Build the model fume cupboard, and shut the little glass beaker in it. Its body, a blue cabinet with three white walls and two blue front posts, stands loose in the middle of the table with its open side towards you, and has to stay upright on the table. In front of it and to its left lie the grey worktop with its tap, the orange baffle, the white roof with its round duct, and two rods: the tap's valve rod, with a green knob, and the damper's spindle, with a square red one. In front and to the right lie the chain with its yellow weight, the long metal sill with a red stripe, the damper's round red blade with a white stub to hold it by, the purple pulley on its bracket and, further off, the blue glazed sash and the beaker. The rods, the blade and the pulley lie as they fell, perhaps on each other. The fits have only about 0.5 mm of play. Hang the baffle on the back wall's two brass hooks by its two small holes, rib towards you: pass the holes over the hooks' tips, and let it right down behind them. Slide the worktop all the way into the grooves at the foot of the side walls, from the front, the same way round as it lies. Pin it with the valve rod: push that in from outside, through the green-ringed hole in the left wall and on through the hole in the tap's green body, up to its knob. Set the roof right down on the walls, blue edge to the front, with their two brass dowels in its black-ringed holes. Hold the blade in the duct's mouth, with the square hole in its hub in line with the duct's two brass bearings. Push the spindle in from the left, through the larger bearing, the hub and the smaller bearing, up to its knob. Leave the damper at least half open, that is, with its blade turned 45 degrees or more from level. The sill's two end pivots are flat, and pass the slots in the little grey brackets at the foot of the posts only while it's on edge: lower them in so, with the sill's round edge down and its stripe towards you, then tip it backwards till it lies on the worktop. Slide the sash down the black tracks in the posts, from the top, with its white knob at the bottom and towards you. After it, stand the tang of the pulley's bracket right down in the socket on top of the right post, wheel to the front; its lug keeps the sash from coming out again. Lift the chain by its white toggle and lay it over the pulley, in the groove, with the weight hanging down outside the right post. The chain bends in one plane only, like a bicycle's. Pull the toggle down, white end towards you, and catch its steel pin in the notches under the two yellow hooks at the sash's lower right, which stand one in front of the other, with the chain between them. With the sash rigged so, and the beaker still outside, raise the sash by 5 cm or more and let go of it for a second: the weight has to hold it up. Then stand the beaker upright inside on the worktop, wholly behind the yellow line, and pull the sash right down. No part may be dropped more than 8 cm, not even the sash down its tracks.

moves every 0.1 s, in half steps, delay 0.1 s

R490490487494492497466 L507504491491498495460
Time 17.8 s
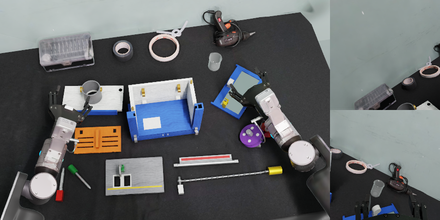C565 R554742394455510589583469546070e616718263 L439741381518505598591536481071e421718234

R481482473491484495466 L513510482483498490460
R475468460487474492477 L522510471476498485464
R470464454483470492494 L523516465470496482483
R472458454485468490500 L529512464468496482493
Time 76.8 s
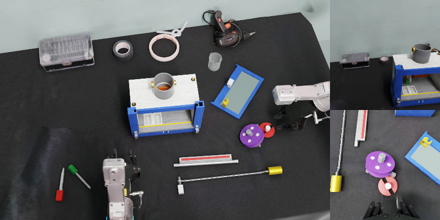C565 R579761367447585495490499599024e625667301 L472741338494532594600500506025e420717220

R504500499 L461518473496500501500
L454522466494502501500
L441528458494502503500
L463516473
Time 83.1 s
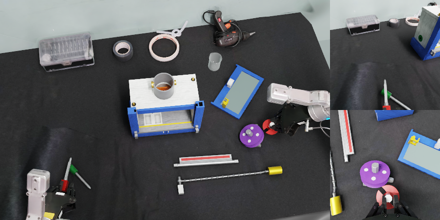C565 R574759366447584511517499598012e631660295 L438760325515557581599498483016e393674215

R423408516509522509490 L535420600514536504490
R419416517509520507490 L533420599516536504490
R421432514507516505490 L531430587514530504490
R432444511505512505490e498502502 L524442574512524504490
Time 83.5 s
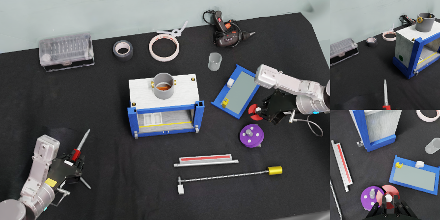C565 R560742370446581524534494594012e634655291 L446747342535553577590502457016e395682219

R436452510506510503490e495504507 L526450564510524503490
R434456509506512503490 L524454560510524503490
R432460507504510503490 L523454558509524505490
R432458509504508503490 L523456556507524505490
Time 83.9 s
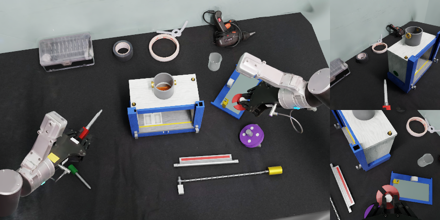C565 R548733372447579532543492590012e633655293 L452739353548550572581507441016e397690228

R432460511506508503490 L523458554507524505490
R430460511506510503490 L521460551507524505490
R430462507504510501490 L522462547507524505490
R428466507504508501490 L520464545507524505490
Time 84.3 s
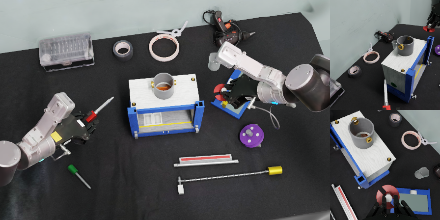C565 R536726375449577539551490586012e628654298 L457733361558550564568512428016e400693239

R427466506504506501490 L521466541505524505490
R427468506504506501490 L519468539505524505490
R427470506504508501490e455514534 L519470537505524505490
R427472506502508500490e451516534 L518474533505524505490
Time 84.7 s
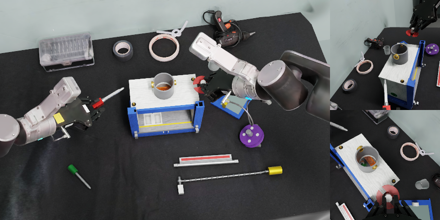C565 R522719377452575545556487582012e621654304 L462729368567551553553516417016e403693251

R425474504502506500490 L518474529505524505490
R425476504502506500490 L517478524503526504490
R429480503502506498490 L515482522503526504490
R437484502 L511484520501522504490
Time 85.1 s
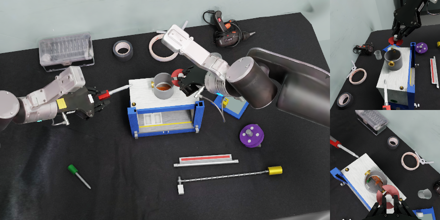C565 R509714378455575549561486578012e611655310 L466726372575553541536520409016e407691262

R458490500500502500490 L506486515502514502490
R476508501 L509488511502518502490
R486524502 L509492507501524504490
R486530500500502498490 L511488512501522504490e520460547
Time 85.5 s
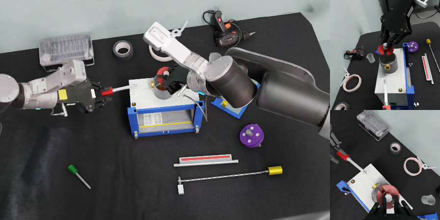C565 R501713379456575550562485577012e604656313 L468725373579554529522520405016e411688270

R492518499 L505488511502510502490e504464527
R494506497 L503494506501504504490
L509496505
L513494506502504500490
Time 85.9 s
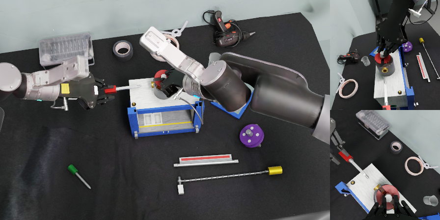C565 R500716379457575550563485576012e602657314 L470725374580556523514521403016e413683275

L513494506e502480512
L514494504500504500490e500476512
L510496503
L507494505
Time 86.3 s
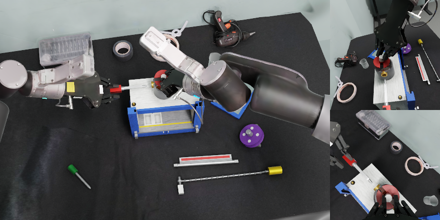C565 R500716379457575550563485576012e602657314 L473725374580556521512520403016e414681277

L503494504
L499494504
L497494504
L499494504
L499494504
L500494502
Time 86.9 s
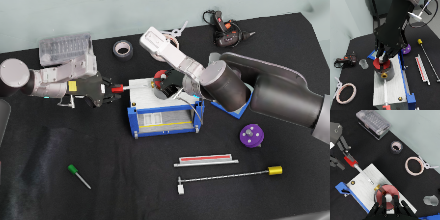C565 R500717379457575550563485576012e602657314 L474725375580556521511520403016e414680278

L500496502
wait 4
R500504500 L502498500
R500508498 L506498501
R502512498 L510500501
R502512498 L512500502
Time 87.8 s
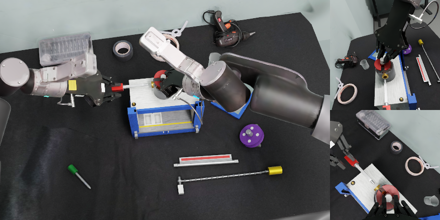C565 R500717379457575550563485576012e602657314 L474724375580556521512521403016e414680278

R502512498 L512500500e497482504
R502510498 L512502500e496480503
R502510498 L506504499
R500508498 L508502499
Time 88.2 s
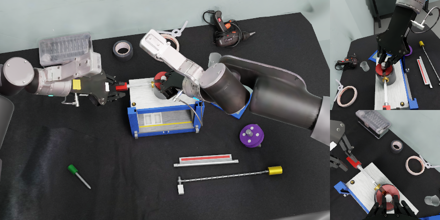C565 R500719379457575550563485576012e602658314 L476724375580555522512521403016e414678279

R500510498 L510502499
R502510498 L512502500
R502510498 L514502500
R500508500 L514502500e499484506
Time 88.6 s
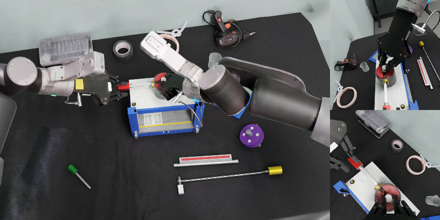C565 R500720379457575550563485576012e602659314 L478724376580555522512521403016e414678279

R500510500 L508502499e499482506
R500512500
R500508498
R500504498
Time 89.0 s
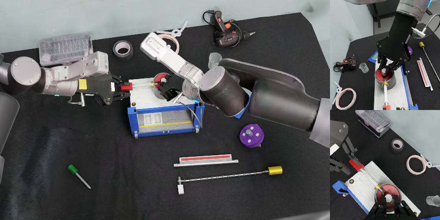C565 R500722379457575550563485576012e602659314 L480724376580556521511521403016e414676279

hold
hold
R500502498500498500490 L504500501
R500502500 L508500501
L510500501
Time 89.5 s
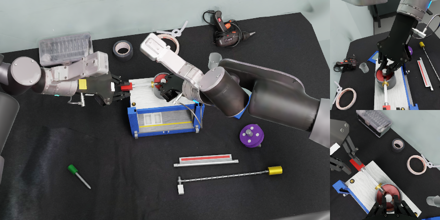C565 R500722378457575550562485577012e602659314 L480724376580556521512521403016e414676279

L512500502
L512500502
L512500502e501486506
L512500502e501484506
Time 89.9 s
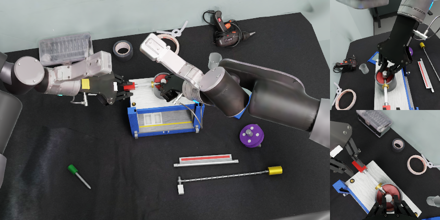C565 R500722378457575550562485577012e602659314 L482724376580555521512521403016e414676280

L508500501
L510500501
L512500500
L512500500
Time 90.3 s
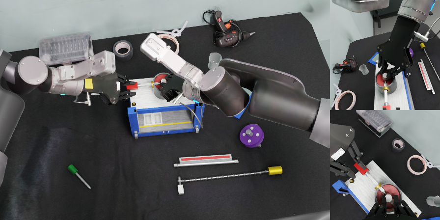C565 R500722379457575550562485577012e602659314 L483724376580556521512521403016e415674281

L512500502
L514500502
L516500502
L516500502
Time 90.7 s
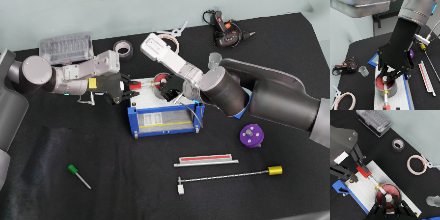C565 R500722379457575550562485577012e602659314 L485724376580556521511521403016e415674281

L518500500
L518500500e505488509
L516500502e505486509
L512500502
